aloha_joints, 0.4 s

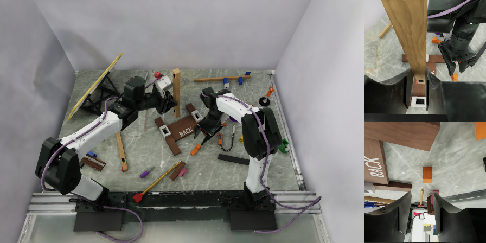R joints 24 111 79 -62 -14 66, 264 -109 65, -16 19 -97, -68 -73 -3, 38. L joints -32 86 63 3 29 9, 347 7 245, 46 -84 -28, -87 -49 2, 20. Camera -180 -11 963, 51 -2 -86, -1 -100 1
[-0.551, 1.498, 1.107, 0.051, 0.502, 0.149, 0.23, 0.420, 1.931, 1.373, -1.091, -0.249, 1.160, 0.44]

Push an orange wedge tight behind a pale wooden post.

[-0.551, 1.494, 1.107, 0.062, 0.508, 0.154, 0.00, 0.432, 1.938, 1.330, -1.064, -0.250, 1.175, 0.44]
